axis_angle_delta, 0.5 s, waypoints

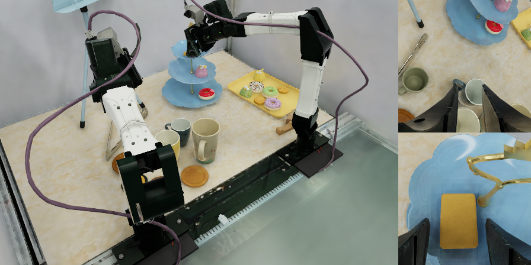R 477 -164 234, 86 21 -47, 28 -96 8, 52. L 295 160 320, 73 -62 -29, -49 -77 40, 22. Camera -439 467 797, 61 -44 -66, -59 -81 0

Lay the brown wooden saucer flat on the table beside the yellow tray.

right position: -11.1 -6.3 2.9; rotation: 0.03 0.49 -0.87 7.2; gripper: 5.2
left position: -0.2 5.8 -12.1; rotation: 0.25 0.97 0.01 19.7; gripper: 2.2
